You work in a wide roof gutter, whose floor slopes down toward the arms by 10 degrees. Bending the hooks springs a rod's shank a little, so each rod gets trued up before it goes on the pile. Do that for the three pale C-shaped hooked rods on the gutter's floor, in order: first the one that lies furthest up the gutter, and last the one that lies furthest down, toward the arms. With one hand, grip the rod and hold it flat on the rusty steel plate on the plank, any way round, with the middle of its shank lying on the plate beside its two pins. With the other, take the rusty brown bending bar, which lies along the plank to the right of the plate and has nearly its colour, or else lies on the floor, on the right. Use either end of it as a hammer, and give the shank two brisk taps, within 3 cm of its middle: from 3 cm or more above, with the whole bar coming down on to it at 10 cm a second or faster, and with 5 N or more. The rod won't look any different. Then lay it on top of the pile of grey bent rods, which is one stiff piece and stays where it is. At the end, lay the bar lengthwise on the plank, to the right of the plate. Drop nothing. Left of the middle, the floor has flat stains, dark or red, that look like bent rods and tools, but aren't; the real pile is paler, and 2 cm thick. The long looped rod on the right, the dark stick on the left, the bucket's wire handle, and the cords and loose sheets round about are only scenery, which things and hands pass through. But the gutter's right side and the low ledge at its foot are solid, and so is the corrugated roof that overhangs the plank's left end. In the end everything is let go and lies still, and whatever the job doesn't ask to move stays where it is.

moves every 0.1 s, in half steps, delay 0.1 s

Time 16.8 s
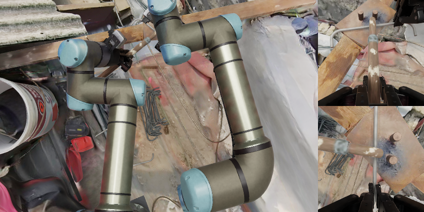C579 R519761357513599504565488575006 L481755347540587530563498422022

R499472498 L495450497497500505490
R502460484498488499494 L497466497491500512490
R508462471496476499494 L499452498488500515490
R518468449494454498494 L499456498488500513490
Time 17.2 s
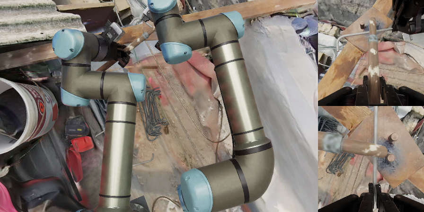C579 R519755355513599504560489579006 L479746346534590527563499423021

R527476435492442498494 L501470498491500510490
R530494423490436497494 L500490500495500505490
R528504425492442498494 L502496501
R513534433496464501494
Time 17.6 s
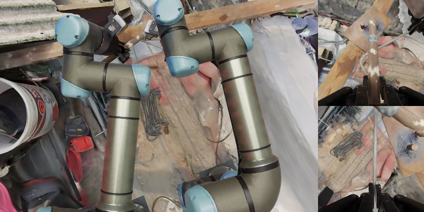C579 R524753342513599504528493596006 L479742346530592523563499423021

R503558443499484502494
R485598455501512504494
R475618460505526505494
R466638464504538507494
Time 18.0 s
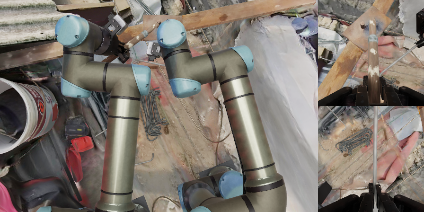C579 R522767333511599505529493596006 L479742346530592523564499423021

R466640464504538509494
R464642464504540509494
R466642464504540509494
R464642464504540507494
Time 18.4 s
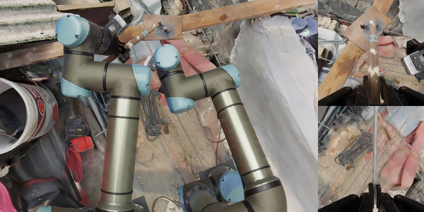C579 R516792327506600506552492585006 L479742346530593523563498423021

R464644464502540509494
R465644462502540509494
R465644462502542509494
R466644462502540509494
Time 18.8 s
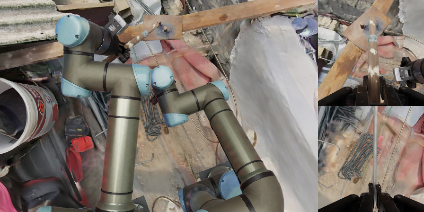C579 R510818320502600507572494569006 L479742346530593523563498423021

R466644462500540508494
R466644462500540508494
R465644462500542508494
R465644462499540510494
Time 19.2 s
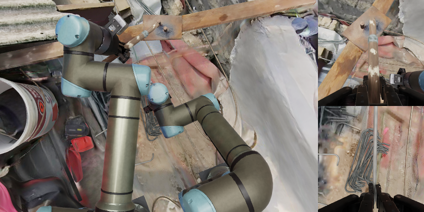C579 R503843314499600508588498548006 L479742346530593523563498423021

R467644460499540510494
R470638465498534508494
R473634470498532506494
R482618483499520504494
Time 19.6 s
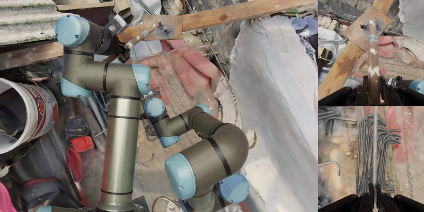C579 R497868309495600508596503527006 L479742346530593523563498423021

R487608488499514504494
R492586498
R494578500
R498554501
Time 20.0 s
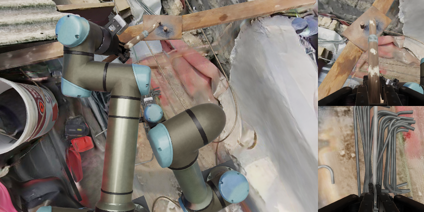C579 R495885308493599508598505521006 L479742346530593523563498423021

R498540499
R498518499
R500510500
hold
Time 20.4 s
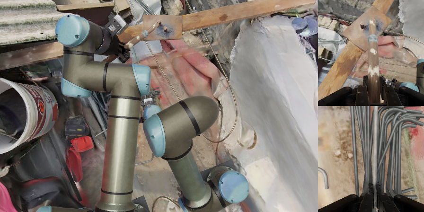C579 R495890308493599508598505521006 L479742346530593523563498423021

hold
hold
hold
R501502498500500500518
R501500498500500500518
